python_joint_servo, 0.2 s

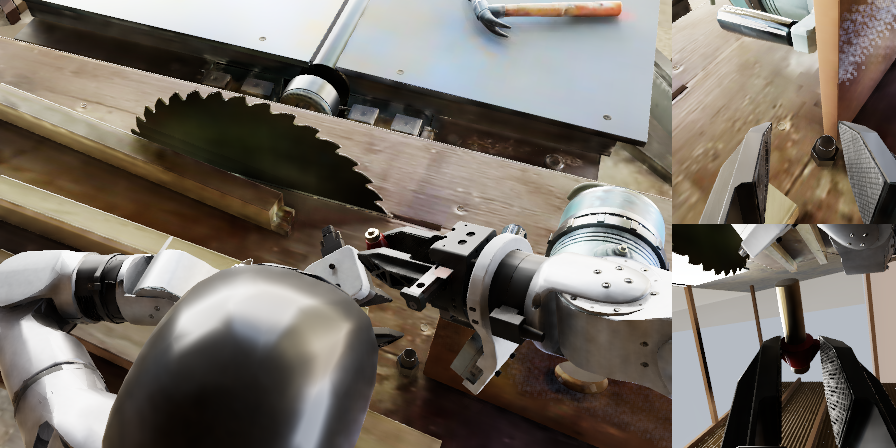R joints -115 -88 48 -16 -36 -61 1, 200 -14 270, 29 86 -42, -91 38 16, 19. L joints -65 65 -45 -46 -98 40 28, 246 -20 90, 50 -74 -45, -84 -54 -5, 36. Camera -73 -72 672, 57 19 -80, 32 -95 0
right.servo_j([-2.003, -1.542, 0.838, -0.282, -0.637, -1.072, 0.009])
right.gripper.move(0.019)
left.servo_j([-1.128, 1.136, -0.781, -0.800, -1.711, 0.693, 0.493])
left.gripper.move(0.036)

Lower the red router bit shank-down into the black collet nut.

right.servo_j([-2.005, -1.546, 0.829, -0.280, -0.640, -1.072, 0.002])
right.gripper.move(0.000)
left.servo_j([-1.143, 1.006, -0.855, -0.833, -1.825, 0.690, 0.779])
left.gripper.move(0.037)
